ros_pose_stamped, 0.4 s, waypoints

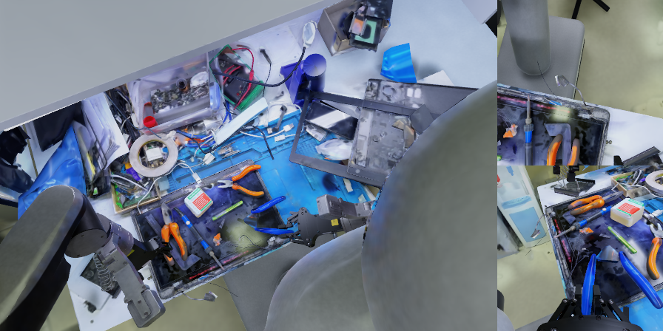R 151 17 49, 25 87 -42, 93 -34 -14, 14. L 209 313 98, -31 -7 -95, -24 97 1, 67. Camera 129 123 819, 26 -12 -96, -43 -90 0
right_pose: {position: {x: 0.1507, y: 0.0171, z: 0.0494}, orientation: {x: -0.713, y: -0.450, z: -0.403, w: 0.355}}
right_gripper: {position: 0.0143}
left_pose: {position: {x: 0.2089, y: 0.3125, z: 0.0978}, orientation: {x: 0.122, y: -0.980, z: 0.016, w: 0.158}}
left_gripper: {position: 0.0673}

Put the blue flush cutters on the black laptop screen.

right_pose: {position: {x: 0.1538, y: 0.0162, z: 0.0514}, orientation: {x: -0.707, y: -0.463, z: -0.399, w: 0.356}}
right_gripper: {position: 0.0000}
left_pose: {position: {x: 0.2089, y: 0.3124, z: 0.0978}, orientation: {x: 0.122, y: -0.980, z: 0.015, w: 0.158}}
left_gripper: {position: 0.0683}
